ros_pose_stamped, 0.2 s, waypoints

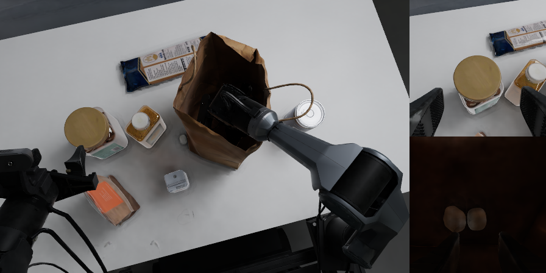R 337 -132 52, 0 -27 -96, 87 -47 13, 34. L 314 238 296, 68 -13 -72, -19 -98 -1, 69. Camera 204 15 791, 16 -6 -99, -25 -97 2
right_pose: {position: {x: 0.3365, y: -0.1322, z: 0.0515}, orientation: {x: 0.854, y: 0.503, z: -0.067, w: 0.117}}
right_gripper: {position: 0.0339}
left_pose: {position: {x: 0.3142, y: 0.2376, z: 0.2963}, orientation: {x: 0.923, y: -0.092, z: 0.373, w: 0.033}}
left_gripper: {position: 0.0694}

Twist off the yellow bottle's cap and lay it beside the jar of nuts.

right_pose: {position: {x: 0.3410, y: -0.1298, z: 0.0570}, orientation: {x: 0.852, y: 0.508, z: -0.047, w: 0.116}}
right_gripper: {position: 0.0341}
left_pose: {position: {x: 0.3141, y: 0.2376, z: 0.2961}, orientation: {x: 0.923, y: -0.092, z: 0.373, w: 0.034}}
left_gripper: {position: 0.0701}
